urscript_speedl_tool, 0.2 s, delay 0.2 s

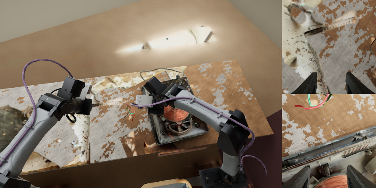R 52 820 360, -27 94 19, 6 -18 98, 44. L -245 733 328, 11 91 40, 98 -4 -18, 35. Camera 951, 0 88 47, 100 0 0

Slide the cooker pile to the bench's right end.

speedl(in_tool([0.060, -0.015, 0.115, 0.25, -0.30, -0.36]), a=5) # right
rq_move(130) # right
speedl(in_tool([0.005, 0.001, 0.000, -0.02, 0.02, 0.01]), a=5) # left
rq_move(154) # left
